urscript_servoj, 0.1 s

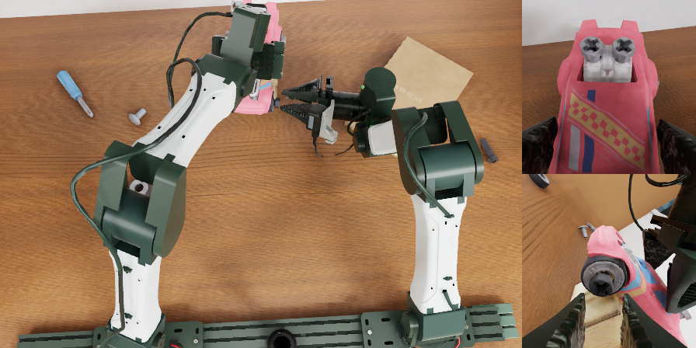R joints 6 139 67 66 -73 -61, 454 -37 93, 19 98 -3, 54 -8 84, 33. L joints -25 124 99 -21 -10 -10, 541 31 144, 71 -13 -70, -17 -98 0, 88. Camera 16 28 886, 33 -1 -94, -5 -100 -1
servoj([0.1002, 2.4214, 1.1624, 1.1603, -1.2725, -1.0704]) # right
rq_move(164) # right
servoj([-0.4364, 2.1647, 1.7272, -0.3607, -0.1797, -0.1829]) # left
rq_move(15) # left

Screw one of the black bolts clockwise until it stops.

servoj([0.1196, 2.4137, 1.1626, 1.1649, -1.2687, -1.1648]) # right
rq_move(163) # right
servoj([-0.4362, 2.1798, 1.7392, -0.3807, -0.1799, -0.1832]) # left
rq_move(44) # left
